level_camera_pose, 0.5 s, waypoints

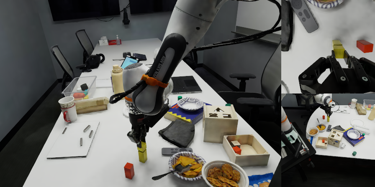R -42 529 646, 0 100 0, -57 0 -82, 29. Camera 625, -4 42 91, 100 8 0
R489632412500600500443500418029

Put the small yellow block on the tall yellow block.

R490633411500600500443500418001
